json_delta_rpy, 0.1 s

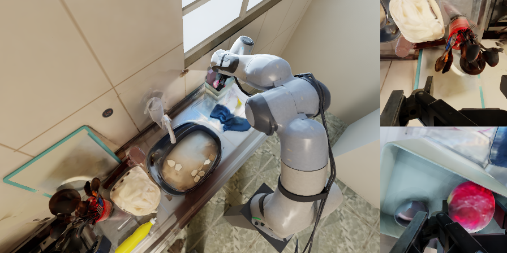R 620 -587 117, 20 10 -98, -46 89 0, 61. L 351 294 442, 49 -1 -87, 2 100 0, 88. Camera 221 41 1007, 32 -31 -90, -69 -72 0

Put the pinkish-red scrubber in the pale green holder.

{"right": {"grip": 0.80}}
